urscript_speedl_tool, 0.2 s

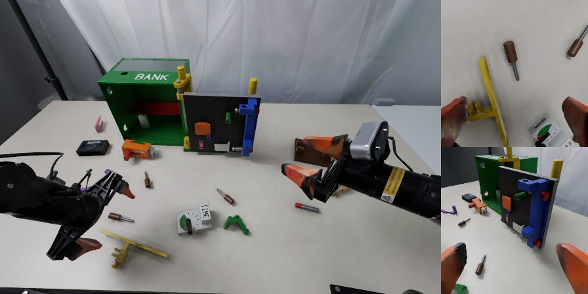R 162 289 274, -71 24 67, 69 2 72, 99. L -232 406 199, 18 94 28, 45 -34 83, 100. Camera 481, 0 70 72, 100 0 0

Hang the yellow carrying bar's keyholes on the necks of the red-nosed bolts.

speedl(in_tool([-0.006, -0.004, -0.009, -0.02, 0.02, 0.02]), a=5) # right
rq_move(1) # right
speedl(in_tool([-0.065, -0.030, -0.001, 0.17, -0.27, -0.26]), a=5) # left
rq_move(0) # left
